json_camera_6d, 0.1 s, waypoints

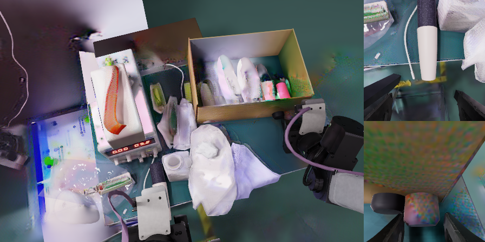R 291 2 676, -6 -51 86, 99 -10 1, 37. L -44 209 513, -6 -5 100, 98 -20 5, 62. Camera 660, -3 -36 -93
{"right": {"position": [0.291, 0.002, 0.676], "rotation": [-0.081, -0.853, -0.516, 0.995, -0.101, 0.010], "gripper": 0.037}, "left": {"position": [-0.044, 0.209, 0.513], "rotation": [-0.198, -0.978, -0.059, 0.978, -0.201, 0.049], "gripper": 0.062}}

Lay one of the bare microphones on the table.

{"right": {"position": [0.290, 0.002, 0.675], "rotation": [-0.079, -0.852, -0.517, 0.995, -0.096, 0.006], "gripper": 0.036}, "left": {"position": [-0.045, 0.208, 0.513], "rotation": [-0.190, -0.980, -0.059, 0.980, -0.193, 0.048], "gripper": 0.063}}
